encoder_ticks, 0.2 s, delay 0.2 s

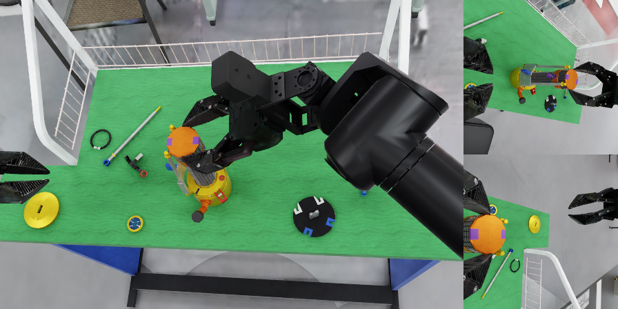R joints -51 -49 59 -105 -43 26 52, 440 10 244, -5 86 -52, 100 8 3, 53. L joints -19 106 -38 -128 65 8 -38, 365 230 263, 26 -73 -64, -94 -33 0, 15. Camera 160 -200 874, 38 19 -91, 10 -98 -16
1467,1490,2714,848,1560,2340,2636,53,1829,3253,1617,594,2791,2140,1611,15

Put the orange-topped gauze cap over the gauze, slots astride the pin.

1457,1506,2721,881,1575,2316,2676,11,1829,3253,1617,594,2791,2140,1611,16
